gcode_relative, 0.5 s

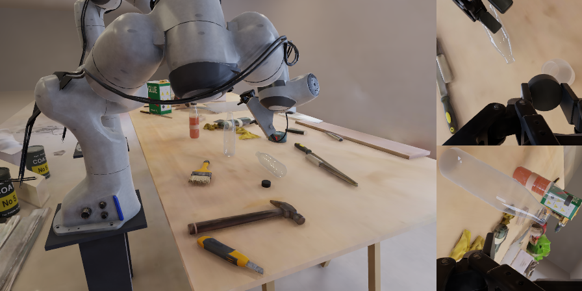R 522 -93 215, -19 89 -42, -49 29 82, 87. L 509 45 300, 9 -53 -85, -79 48 -38, 33. Camera 33 -1018 450, 35 87 -34, 93 -37 0

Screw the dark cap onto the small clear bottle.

T1 G91 G1 X-8.5 Y12.6 Z-45.8 A-4.5 B-43.5 C26.1 S87.2
T2 G91 G1 X-4.6 Y-12.4 Z-16.4 A23.3 B4.1 C21.1 S0.4
